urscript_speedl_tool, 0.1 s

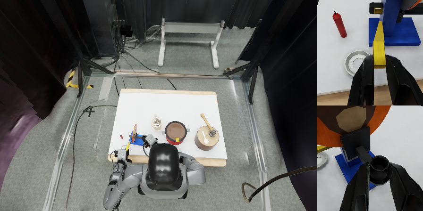R -99 1130 403, -70 35 63, 67 0 74, 21. L -211 1147 324, 16 47 87, 98 0 -18, 14. Camera 1224, 0 87 50, 100 0 0

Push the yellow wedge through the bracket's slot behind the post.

speedl(in_tool([0.000, 0.000, 0.000, 0.00, 0.00, 0.00]), a=5) # right
rq_move(255) # right
speedl(in_tool([0.000, 0.000, 0.000, 0.00, 0.00, 0.00]), a=5) # left
rq_move(255) # left
